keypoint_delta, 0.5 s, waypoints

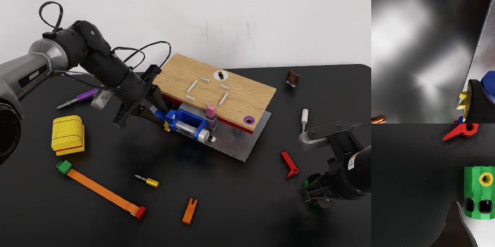R 236 522 252, -7 97 24, 96 0 28, 47. L -71 500 422, 55 83 -5, 49 -27 83, 21. Camera 567, -2 78 62, 100 3 0

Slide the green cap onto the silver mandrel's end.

R498525502496499501504498505 L505500498494502479514491514
